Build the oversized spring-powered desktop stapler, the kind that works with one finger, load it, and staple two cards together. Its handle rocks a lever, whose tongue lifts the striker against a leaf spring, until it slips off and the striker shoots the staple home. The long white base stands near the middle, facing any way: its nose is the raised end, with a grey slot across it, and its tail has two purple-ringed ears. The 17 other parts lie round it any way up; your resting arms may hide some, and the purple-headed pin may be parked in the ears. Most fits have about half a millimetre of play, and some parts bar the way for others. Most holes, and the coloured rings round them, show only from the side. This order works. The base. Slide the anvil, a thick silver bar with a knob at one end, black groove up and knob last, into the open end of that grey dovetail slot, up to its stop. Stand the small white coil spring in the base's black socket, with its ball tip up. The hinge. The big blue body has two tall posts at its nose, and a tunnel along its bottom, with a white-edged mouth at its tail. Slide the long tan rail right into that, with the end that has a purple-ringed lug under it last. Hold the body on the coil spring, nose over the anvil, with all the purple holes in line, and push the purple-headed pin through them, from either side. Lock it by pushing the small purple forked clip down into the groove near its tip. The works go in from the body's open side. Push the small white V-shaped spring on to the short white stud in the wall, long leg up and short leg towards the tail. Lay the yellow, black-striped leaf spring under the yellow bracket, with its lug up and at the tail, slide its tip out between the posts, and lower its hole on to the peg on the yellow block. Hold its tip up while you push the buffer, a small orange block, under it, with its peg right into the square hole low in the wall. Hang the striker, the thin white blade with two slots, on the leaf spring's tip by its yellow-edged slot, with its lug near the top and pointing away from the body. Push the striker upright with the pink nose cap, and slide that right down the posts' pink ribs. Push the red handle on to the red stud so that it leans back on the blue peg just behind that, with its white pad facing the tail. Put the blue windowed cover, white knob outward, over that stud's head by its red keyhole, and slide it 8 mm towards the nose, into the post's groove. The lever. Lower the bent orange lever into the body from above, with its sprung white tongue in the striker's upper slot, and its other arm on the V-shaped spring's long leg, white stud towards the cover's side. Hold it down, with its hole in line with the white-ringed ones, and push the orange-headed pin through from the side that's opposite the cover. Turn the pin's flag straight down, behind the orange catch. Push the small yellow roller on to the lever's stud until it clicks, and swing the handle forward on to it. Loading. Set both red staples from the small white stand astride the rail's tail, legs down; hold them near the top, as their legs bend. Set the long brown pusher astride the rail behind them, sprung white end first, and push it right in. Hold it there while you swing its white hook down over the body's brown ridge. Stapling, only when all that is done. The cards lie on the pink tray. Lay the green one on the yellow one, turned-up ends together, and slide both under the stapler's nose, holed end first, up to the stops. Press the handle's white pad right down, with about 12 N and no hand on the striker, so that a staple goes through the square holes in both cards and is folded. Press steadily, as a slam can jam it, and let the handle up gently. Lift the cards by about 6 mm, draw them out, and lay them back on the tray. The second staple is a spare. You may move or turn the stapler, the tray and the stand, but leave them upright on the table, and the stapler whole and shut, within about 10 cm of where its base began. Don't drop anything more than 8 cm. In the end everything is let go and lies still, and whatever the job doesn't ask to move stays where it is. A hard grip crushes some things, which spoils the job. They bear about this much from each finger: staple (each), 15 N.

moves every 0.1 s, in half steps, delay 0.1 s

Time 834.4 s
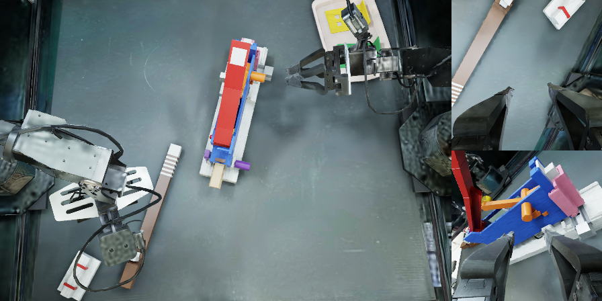C576 R526689329404527501519566572031 L448687271479597487409475465038

L475516463512524492500
L473520457512526492500
L471524459515528490500
L465530446516538488500
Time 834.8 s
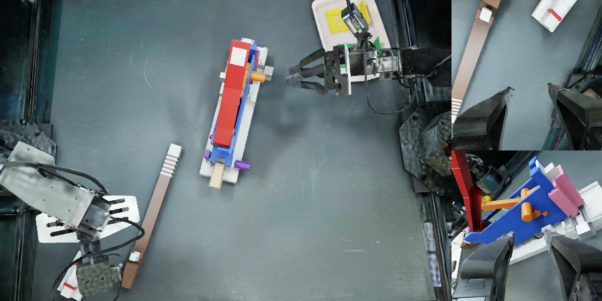C576 R526689329404527501519566572031 L444691263482598498404482480038

L462532440516542488500
L465534446516540488500
L468536449518540487500
L479526468512526492500
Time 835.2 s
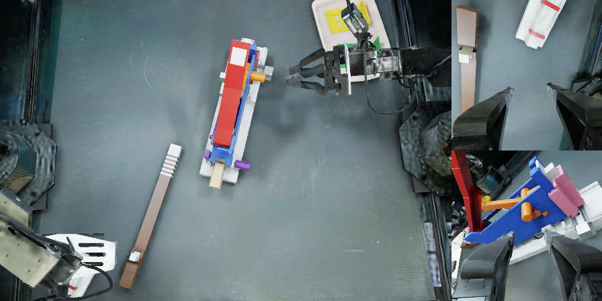C576 R526689329404527501519566572031 L437695251490599510401490504038

L483524472512524492500
L487526477510524491500
L484526476510524491500
L486524478509524492500
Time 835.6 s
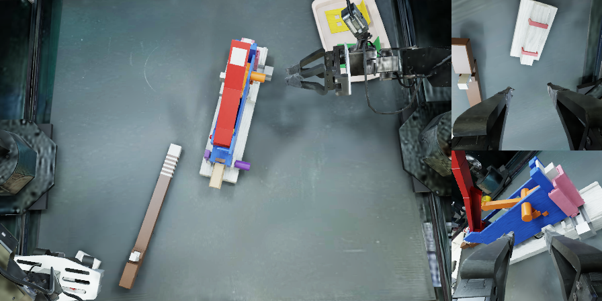C576 R526689329404527501519566572031 L433699244497599515402494519038

L491522484509520492500
L494520487509518492500
L494518490507516493500
L495516491506512495500
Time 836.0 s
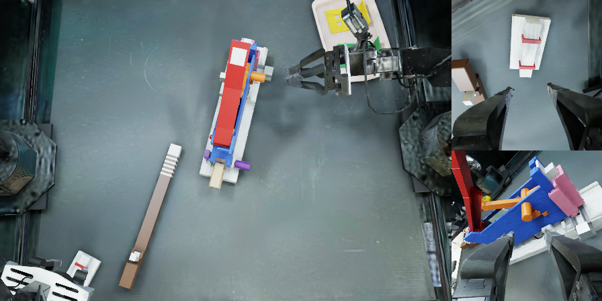C576 R526689329404527501519566572031 L432701241503598519405497530038

L497518497507514493500
L499520499506516492500
L499520499506518492500
L500516500506514495500
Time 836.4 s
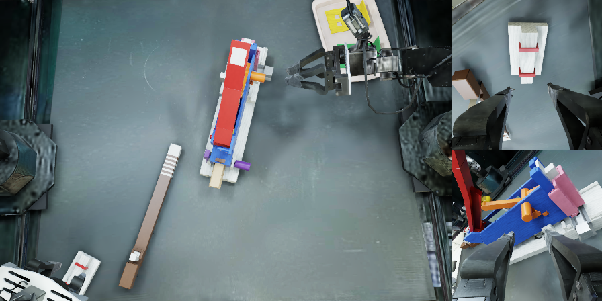C576 R526689329404527501519566572031 L431703239508598520408500539038

L501510501504508496500
L503508503
L503506503
L503504503
